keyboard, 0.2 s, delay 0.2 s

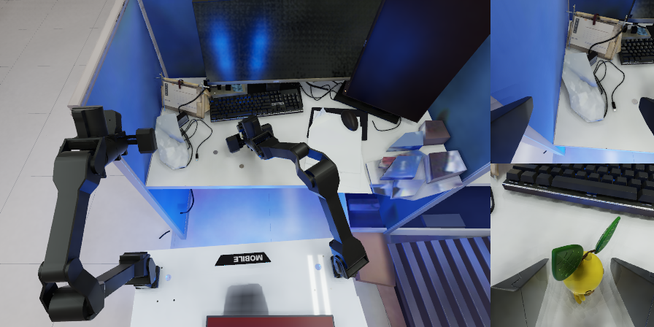R -21 876 661, -31 61 73, 92 0 39, 52. L -337 582 439, -5 64 77, 100 0 6, 86. Camera 906, -2 86 51, 100 2 0

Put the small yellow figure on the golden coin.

R> d5 r9 s11 z34
